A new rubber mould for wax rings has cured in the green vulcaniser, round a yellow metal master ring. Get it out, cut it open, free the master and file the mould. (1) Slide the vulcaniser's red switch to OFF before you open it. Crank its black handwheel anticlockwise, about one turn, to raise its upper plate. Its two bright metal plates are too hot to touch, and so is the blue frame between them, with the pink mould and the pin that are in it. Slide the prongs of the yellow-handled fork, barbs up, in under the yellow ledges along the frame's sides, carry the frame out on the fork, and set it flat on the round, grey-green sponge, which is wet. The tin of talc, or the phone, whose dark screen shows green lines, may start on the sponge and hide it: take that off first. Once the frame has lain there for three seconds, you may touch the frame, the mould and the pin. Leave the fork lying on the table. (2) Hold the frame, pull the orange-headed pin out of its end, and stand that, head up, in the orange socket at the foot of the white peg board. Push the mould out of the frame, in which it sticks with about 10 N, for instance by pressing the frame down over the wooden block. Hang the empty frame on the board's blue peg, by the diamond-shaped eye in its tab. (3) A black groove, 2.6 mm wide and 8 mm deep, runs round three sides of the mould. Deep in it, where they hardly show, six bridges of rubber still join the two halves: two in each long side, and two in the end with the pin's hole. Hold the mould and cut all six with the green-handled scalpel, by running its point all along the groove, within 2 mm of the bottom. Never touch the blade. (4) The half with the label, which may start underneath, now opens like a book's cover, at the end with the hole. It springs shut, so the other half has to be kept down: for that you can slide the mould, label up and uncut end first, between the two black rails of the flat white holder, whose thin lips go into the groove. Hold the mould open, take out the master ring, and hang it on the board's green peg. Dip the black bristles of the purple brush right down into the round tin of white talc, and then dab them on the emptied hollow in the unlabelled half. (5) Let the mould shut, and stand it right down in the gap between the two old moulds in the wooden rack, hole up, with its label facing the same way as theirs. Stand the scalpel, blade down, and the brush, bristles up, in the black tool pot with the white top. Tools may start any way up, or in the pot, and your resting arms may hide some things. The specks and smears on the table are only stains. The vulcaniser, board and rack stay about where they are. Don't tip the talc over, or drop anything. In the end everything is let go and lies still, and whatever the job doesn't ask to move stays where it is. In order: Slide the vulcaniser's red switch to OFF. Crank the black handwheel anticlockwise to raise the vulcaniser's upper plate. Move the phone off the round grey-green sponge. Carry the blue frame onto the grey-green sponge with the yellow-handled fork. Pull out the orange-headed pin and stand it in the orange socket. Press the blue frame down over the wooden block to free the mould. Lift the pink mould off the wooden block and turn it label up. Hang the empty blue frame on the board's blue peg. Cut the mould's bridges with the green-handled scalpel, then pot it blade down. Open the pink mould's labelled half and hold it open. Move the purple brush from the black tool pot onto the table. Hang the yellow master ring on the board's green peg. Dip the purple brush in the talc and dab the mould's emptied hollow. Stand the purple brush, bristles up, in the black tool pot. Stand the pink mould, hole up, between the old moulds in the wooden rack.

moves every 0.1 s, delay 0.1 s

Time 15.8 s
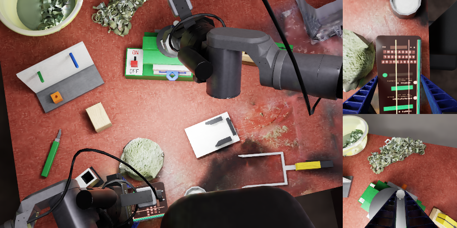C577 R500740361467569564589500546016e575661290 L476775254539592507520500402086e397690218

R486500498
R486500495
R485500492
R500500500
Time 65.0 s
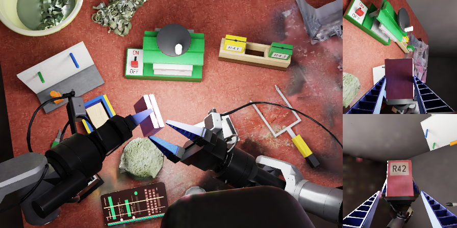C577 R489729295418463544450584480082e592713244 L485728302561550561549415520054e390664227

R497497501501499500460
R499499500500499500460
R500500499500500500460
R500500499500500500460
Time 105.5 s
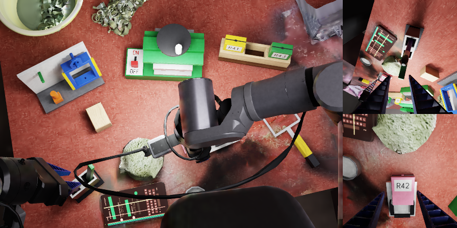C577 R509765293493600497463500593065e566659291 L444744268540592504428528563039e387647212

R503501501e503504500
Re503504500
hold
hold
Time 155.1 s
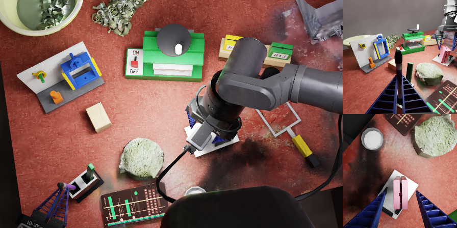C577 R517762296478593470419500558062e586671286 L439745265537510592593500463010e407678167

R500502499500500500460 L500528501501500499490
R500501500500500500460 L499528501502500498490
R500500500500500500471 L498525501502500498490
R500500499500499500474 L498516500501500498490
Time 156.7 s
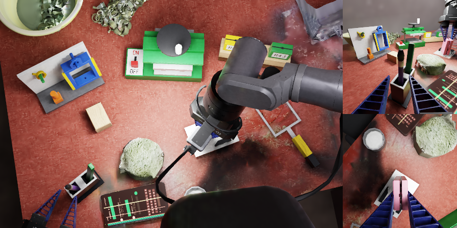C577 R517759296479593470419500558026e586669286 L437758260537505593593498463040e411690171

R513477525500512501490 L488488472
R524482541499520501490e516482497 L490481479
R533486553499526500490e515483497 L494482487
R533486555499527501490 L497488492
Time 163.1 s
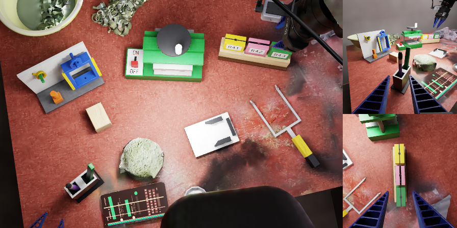C577 R562746354464593511520496598048e594660285 L432750249537506593593497463040e409680166

hold
hold
hold
hold
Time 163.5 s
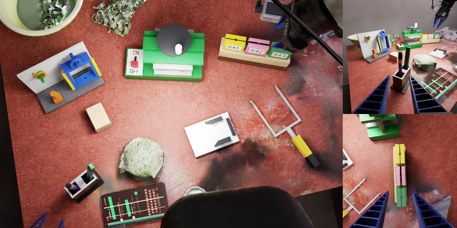C577 R561746354464593511520496598048e594660285 L432750249537506593593497463040e409680166

hold
hold
hold
hold
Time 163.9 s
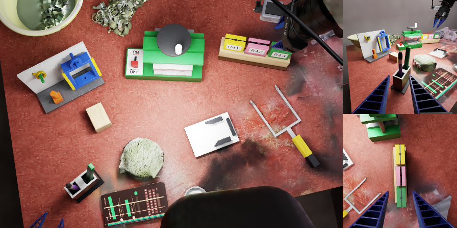C577 R561746354464593511520496598048e594660285 L432750249537506593593497463040e409680166

hold
hold
hold
hold
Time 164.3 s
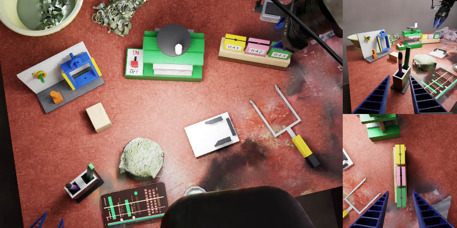C577 R561746354464593511519496598048e594660285 L432750249537506593593497463040e409680166

done
